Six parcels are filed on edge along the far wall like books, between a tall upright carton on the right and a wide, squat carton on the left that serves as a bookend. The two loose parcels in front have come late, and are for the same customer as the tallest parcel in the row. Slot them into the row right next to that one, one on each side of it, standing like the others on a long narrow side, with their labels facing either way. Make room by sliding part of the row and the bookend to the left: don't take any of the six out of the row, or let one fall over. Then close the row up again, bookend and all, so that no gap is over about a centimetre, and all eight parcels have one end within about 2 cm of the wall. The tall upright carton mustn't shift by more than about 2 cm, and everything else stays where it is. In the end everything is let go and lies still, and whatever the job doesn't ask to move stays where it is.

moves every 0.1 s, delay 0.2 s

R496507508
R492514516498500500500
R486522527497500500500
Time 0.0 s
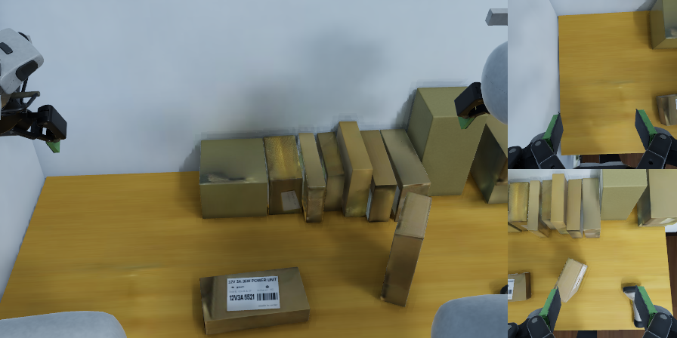C540 R597621429498586550600499507087e591581278 L415627419498589546600499507087e442579272

R482528535496500500500
R479530539495501500500
R483523530496501501500
R483521531495501501500
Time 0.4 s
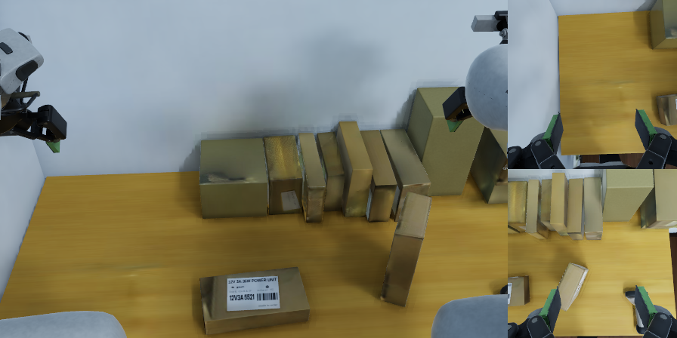C540 R594626435498587549600498507087e592576284 L415627419498589546600499507087e442579272

R483519533496501502500
R480520537496501502500
R482516532497501502500
R481519534496501501500
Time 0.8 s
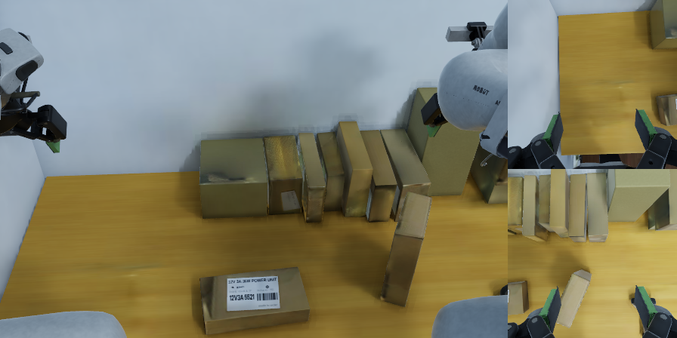C540 R590634442499589545600498507087e592568293 L415627419498589546600499507087e442579272

R481521536496501501500
R479523539496501502500
R482519533496501502500
R482520535496501502500
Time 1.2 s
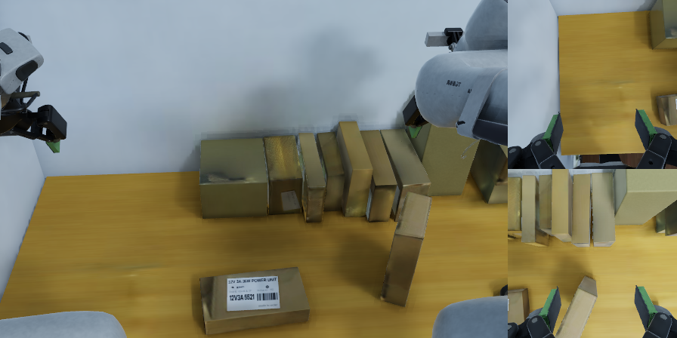C540 R585642451499591542600498507087e591560307 L415627419498589546600499507087e442579272

R481521537496501502500
R479523540496501502500
R481519533497501501500
R481521535497502501500
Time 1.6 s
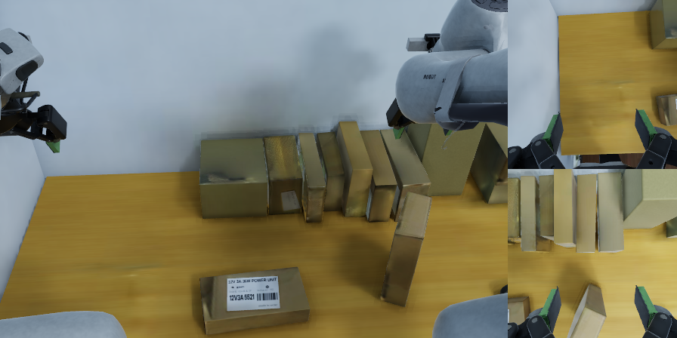C540 R581649459499592539600498507087e590555321 L415627419498589546600499507087e442579272

R480522536497502501500
R479524539496502501500
R483519534497501501500
R483521536497501501500
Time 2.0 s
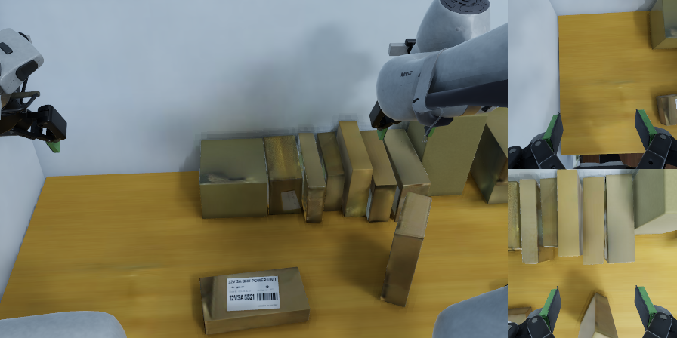C540 R576655467499593536600498507087e588553334 L415627419498589546600499507087e442579272

R483523538497501501500
R481525540497501501500
R483521534497501501500
R483522536497501500500
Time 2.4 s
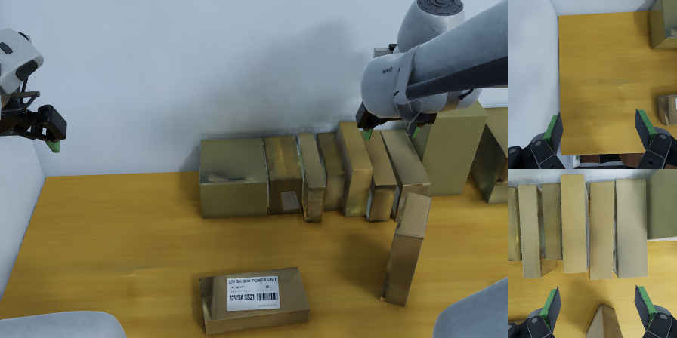C540 R571663476499595532600499506087e586554349 L415627419498589546600499507087e442579272

R482523538497501500500
R481525540497501500500
R485519533
R487523531498501499500
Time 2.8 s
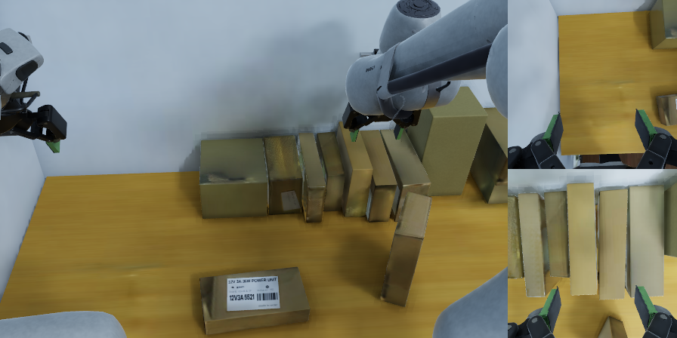C540 R566670484498596529600500506087e584556362 L415627419498589546600499507087e442579272

R490523528498501499500
R492518522
R495518519
R497517516
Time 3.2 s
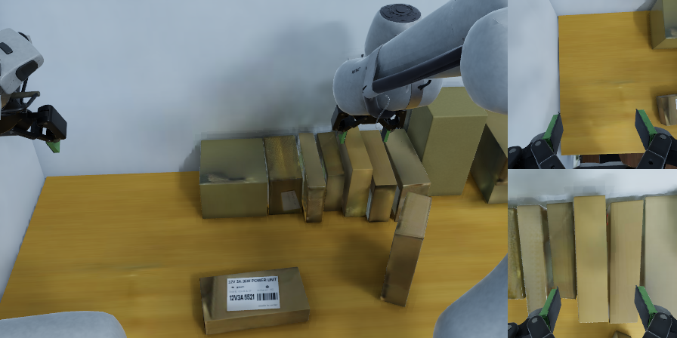C540 R563677491498596526600501506087e583560372 L415627419498589546600499507087e442579272

R498516513
R498513511
R499511510
R499508510
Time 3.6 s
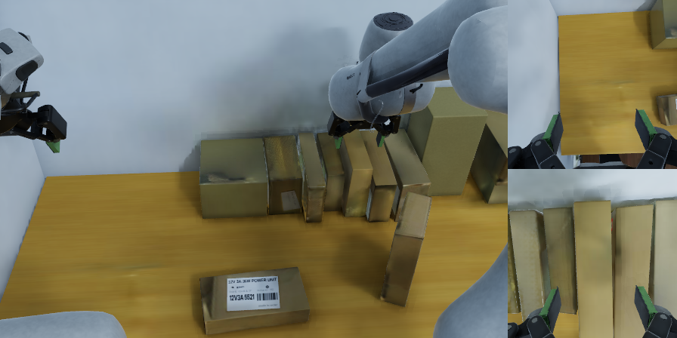C540 R561683494498597525600501505087e582563378 L415627419498589546600499507087e442579272

R499508509
R500507509
R500508509
R500508509
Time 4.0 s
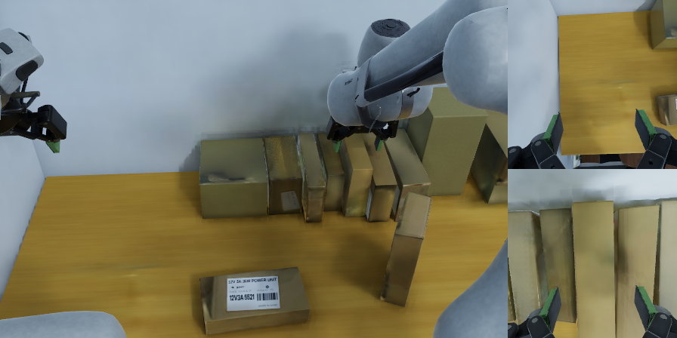C540 R561687496498597525600501505087e581565381 L415627419498589546600499507087e442579272

R500506509
R500503508
R501500507
R501499506
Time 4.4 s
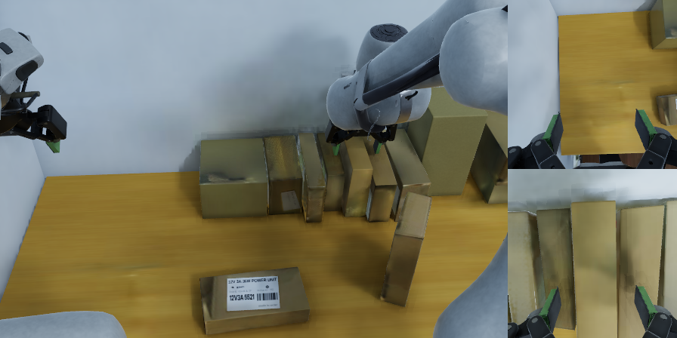C540 R561689496497597525600501505087e581566382 L415627419498589546600499507087e442579272

R501498506
R501499505
R500500504
R500501502
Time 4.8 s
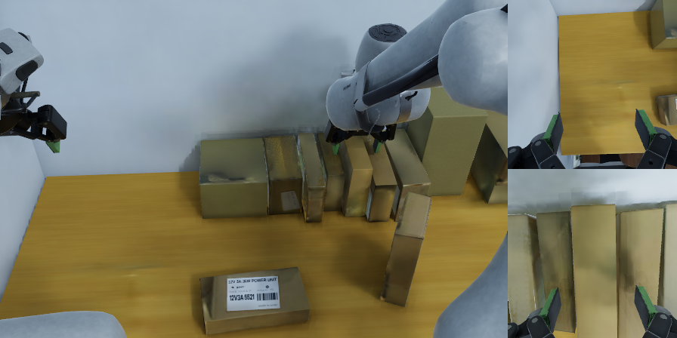C540 R561689497498597526600500505087e581566383 L415627419498589546600499507087e442579272

hold
hold
hold
hold
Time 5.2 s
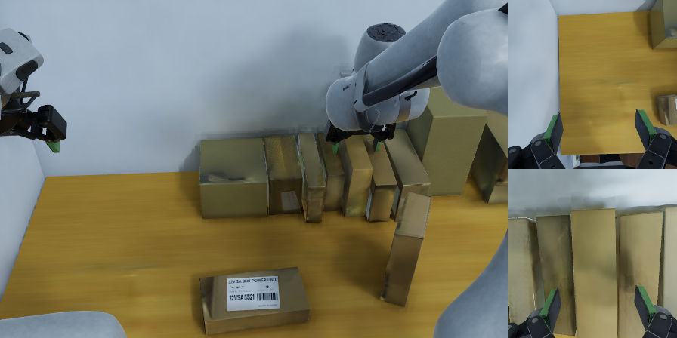C540 R561689498499597526600500505087e581566383 L415627419498589546600499507087e442579272

hold
R500499499500500500460
R500499499500500500460
R500499499500500500460
R500499499500500500460
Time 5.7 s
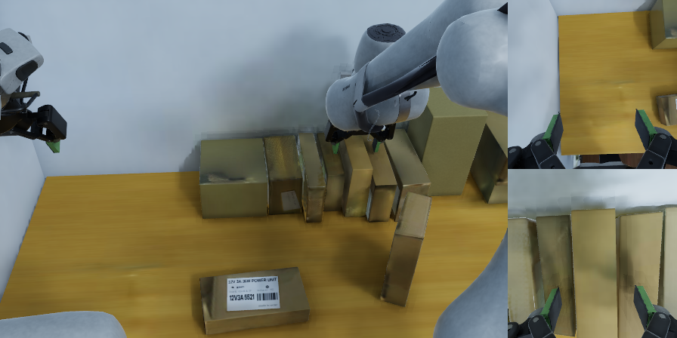C540 R561689498499597526600500505078e581566383 L415627419498589546600499507087e442579272

R501499499500500500460
R501499499499500500460
R501499499499500500460
R501499499499500500460
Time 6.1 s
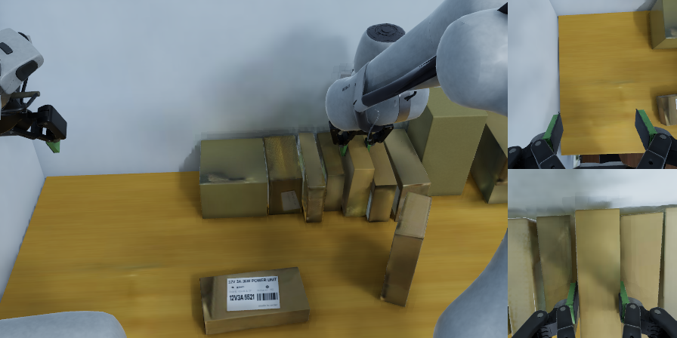C540 R561689498499597526600500505047e581566383 L415627419498589546600499507087e442579272

hold
hold
hold
hold
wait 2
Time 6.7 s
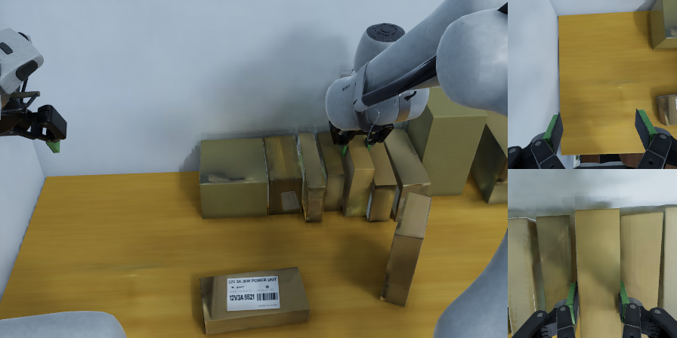C540 R561689498499597526600500505047e581566383 L415627419498589546600499507087e442579272

R495499499
R490499499
R482498498
R475498498
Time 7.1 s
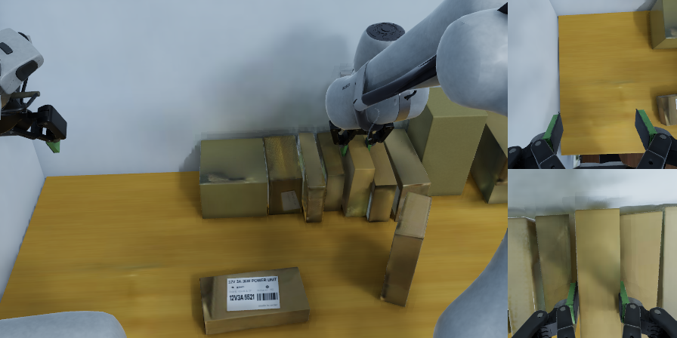C540 R561689498499597525600500505047e581566383 L415627419498589546600499507087e442579272

R463498498
R455499499
R461499500
R455500501
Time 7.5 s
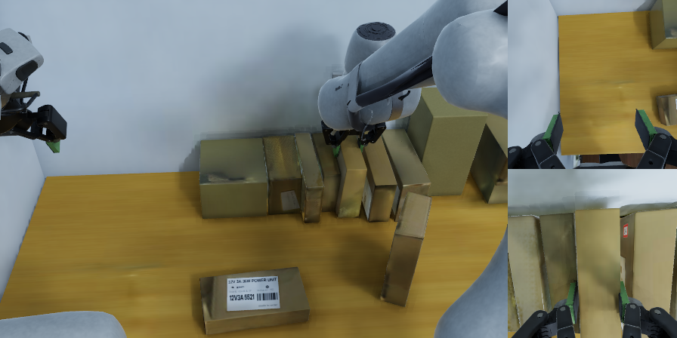C540 R556689497499597524600500505047e579566383 L415627419498589546600499507087e442579272

R451501502
R458501503
R453502503
R450502503
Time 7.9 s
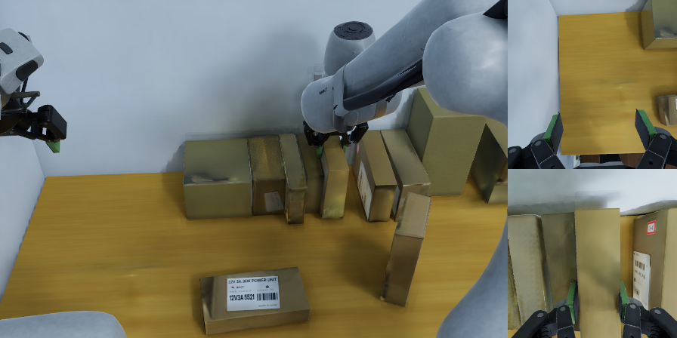C540 R545688496500597524600499505047e576567383 L415627419498589546600499507087e442579272

R458502503
R453502503
R449502503
R457502503
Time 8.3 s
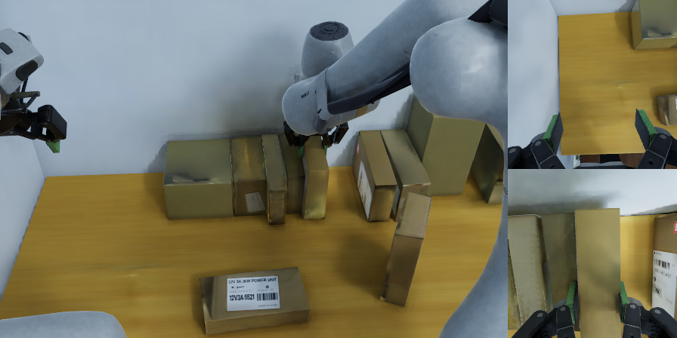C540 R535688495500597524600499505047e573568384 L415627419498589546600499507087e442579272

R452502503
R449502503
R457502503
R455502503
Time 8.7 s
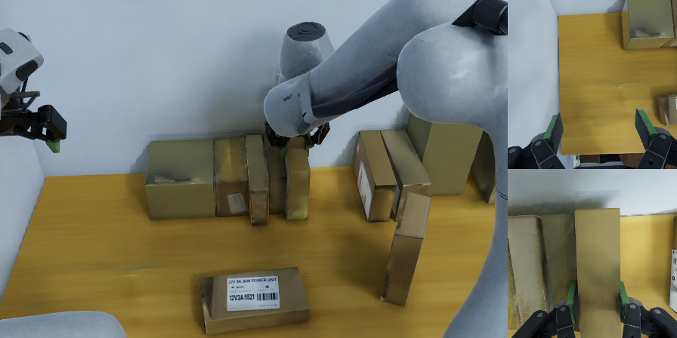C540 R525688495500597524600499505047e569570385 L415627419498589546600499507087e442579272

R458503503
R460503503
R463503503
R466502503
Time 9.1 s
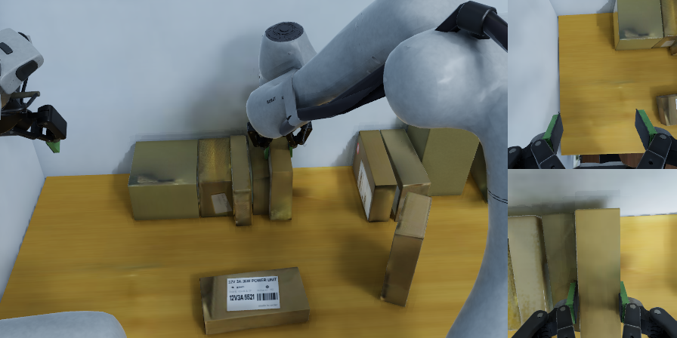C540 R516688494500597524600498505047e566572386 L415627419498589546600499507087e442579272

R469502503
R472502502
R473502502
R474502502
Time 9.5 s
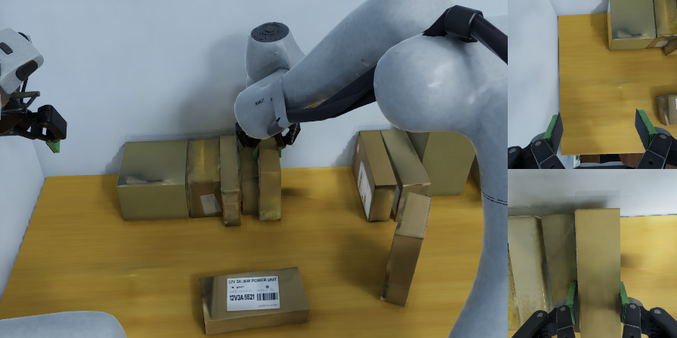C540 R511688494500597524600498505047e563573387 L415627419498589546600499507087e442579272

R474501502
R475501502
R477501502
R480502502
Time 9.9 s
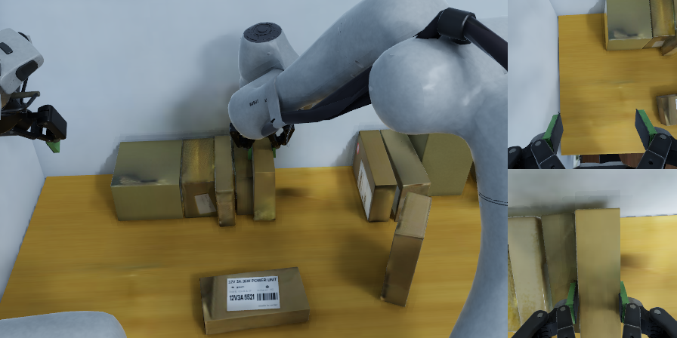C540 R507688494501597524600498505047e562574388 L415627419498589546600499507087e442579272

R483502501
R484502501
R484502501
R484502501
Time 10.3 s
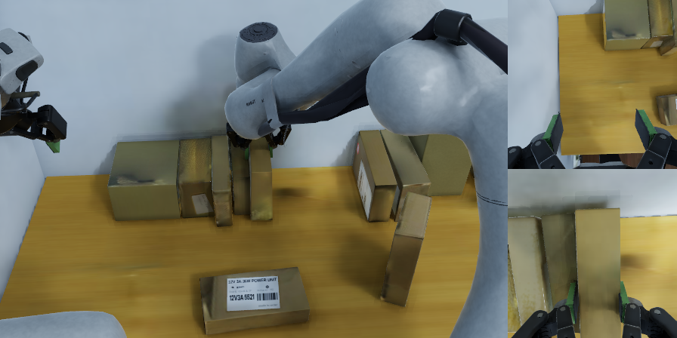C540 R506688495501597524600498505047e561575388 L415627419498589546600499507087e442579272

R485502501
R488501501
R493501502
R497500502
hold
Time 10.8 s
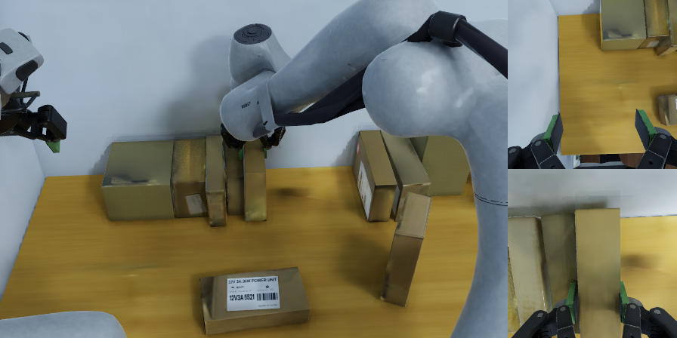C540 R502689494500597524600499505047e560575388 L415627419498589546600499507087e442579272

R502499501
R502499501
R502499501
R513498497
R523496494
R538495490
R551494484
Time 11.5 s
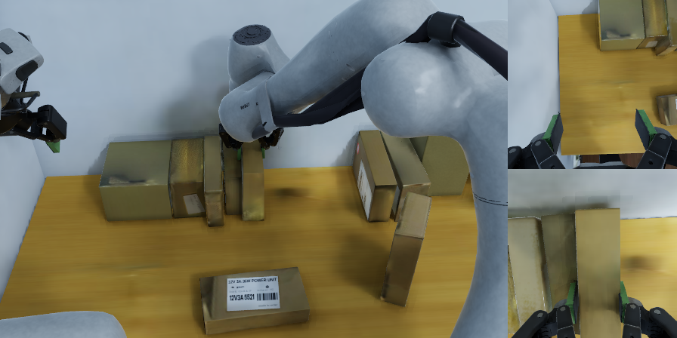C540 R501689495499597525600500505047e561575389 L415627419498589546600499507087e442579272

R550494481
R555494480498499498490
R555494482498498498490
R549495484498498498490
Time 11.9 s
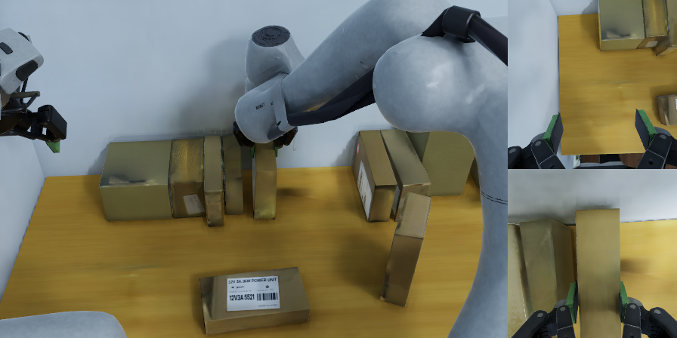C540 R509689496498596527600501504047e563574388 L415627419498589546600499507087e442579272

R546495485
R542496486
R538495486
R534495486
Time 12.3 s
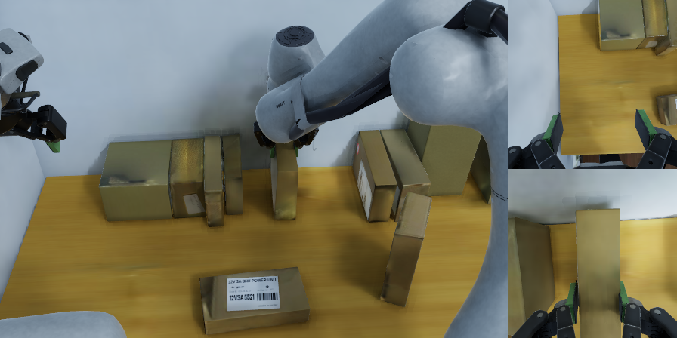C540 R521689496499596527600500504047e568571386 L415627419498589546600499507087e442579272

R528495485
R524496488
R520497490
R519497492
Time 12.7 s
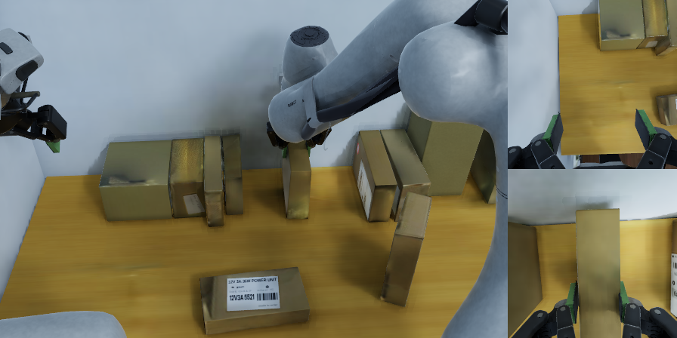C540 R527689496499596527600500504047e570570385 L415627419498589546600499507087e442579272

R517498494
R515499496
R513500498
R512500498
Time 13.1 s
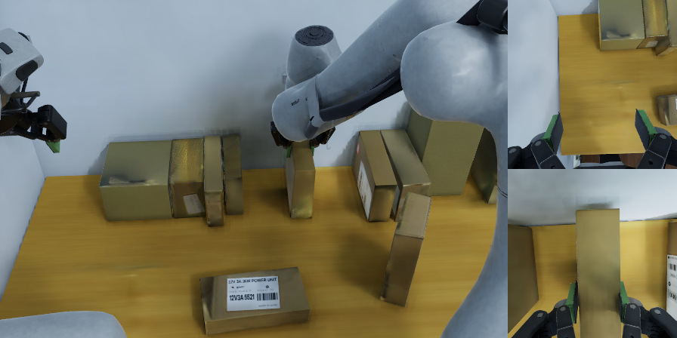C540 R529689497499596527600500504047e571569385 L415627419498589546600499507087e442579272

R511500497
R511500497
R510501497
R510501497
R510501497
R509501497
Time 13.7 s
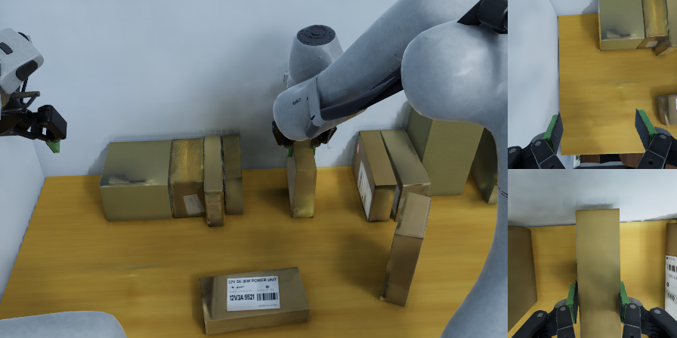C540 R530689497499596527600500504047e571569386 L415627419498589546600499507087e442579272

R507500496
R504500495
R501500495
R501500495
